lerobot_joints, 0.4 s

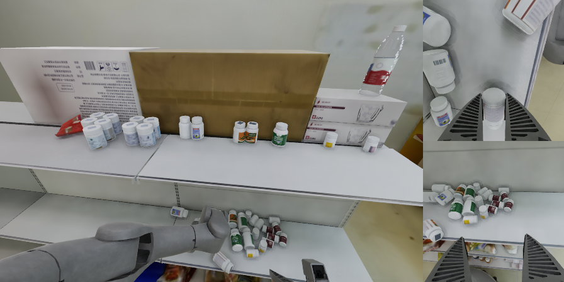R joints -100 0 6 -135 2 -44 5, 351 -258 130, 67 1 -74, -1 -100 -2, 119. L joints 8 8 91 -62 37 65 -60, 509 128 37, 26 35 -90, -97 13 -23, 46. Base. Camera 59 24 855, 86 0 -50, 0 -100 0
{"right_j1.pos": -99.7, "right_j2.pos": -0.4, "right_j3.pos": 5.7, "right_j4.pos": -135.4, "right_j5.pos": 2.3, "right_j6.pos": -43.8, "right_j7.pos": 4.8, "right_grip.pos": 99, "left_j1.pos": 7.7, "left_j2.pos": 7.7, "left_j3.pos": 91.4, "left_j4.pos": -62.4, "left_j5.pos": 37.0, "left_j6.pos": 65.0, "left_j7.pos": -60.0, "left_grip.pos": 39, "forward.pos": 0.0, "left.pos": 0.0, "turn_left.pos": 0.0}

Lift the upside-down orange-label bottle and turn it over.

{"right_j1.pos": -99.7, "right_j2.pos": -0.4, "right_j3.pos": 5.7, "right_j4.pos": -135.4, "right_j5.pos": 2.3, "right_j6.pos": -43.8, "right_j7.pos": 4.8, "right_grip.pos": 99, "left_j1.pos": 8.5, "left_j2.pos": 6.1, "left_j3.pos": 90.6, "left_j4.pos": -59.1, "left_j5.pos": 36.4, "left_j6.pos": 63.4, "left_j7.pos": -58.3, "left_grip.pos": 2, "forward.pos": -0.1, "left.pos": 0.0, "turn_left.pos": 0.0}
